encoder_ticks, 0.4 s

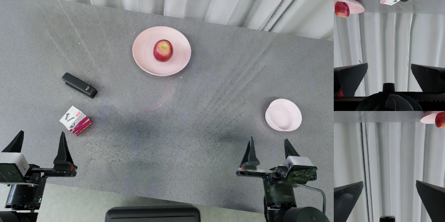R joints -5 3 -1 -3 -1 0, 245 -270 231, 99 -6 -14, 7 100 3, 85. L joints -1 3 0 -2 0 0, 246 253 251, 99 0 -11, 0 100 1, 85. Camera 150 7 715, 33 -6 -94, 0 -100 6
1987,2080,2039,2014,2040,2051,85,2041,2079,2052,2025,2050,2049,85

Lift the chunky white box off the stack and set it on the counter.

1987,2080,2039,2014,2040,2051,85,2244,2313,2080,2178,2343,2098,85
